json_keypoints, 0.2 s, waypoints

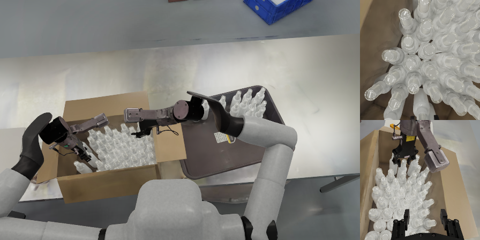R 387 121 319, 18 75 -64, 96 1 28, 55. L 356 346 162, 4 -10 -99, -88 -48 1, 35. Camera -39 -18 1206, 44 -3 -90, -8 -100 -1
{"right": {"points": [365.3, 31.2, 395.5, 350.9, 120.8, 308.5, 422.9, 121.5, 329.6]}, "left": {"points": [351.7, 357.7, 280.9, 332.2, 333.1, 161.9, 380.4, 359.2, 161.2]}}

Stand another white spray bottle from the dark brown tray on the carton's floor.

{"right": {"points": [365.1, 31.2, 395.6, 350.2, 120.8, 308.3, 423.6, 121.4, 329.9]}, "left": {"points": [351.2, 360.0, 336.7, 336.0, 330.4, 218.1, 384.2, 358.0, 218.1]}}
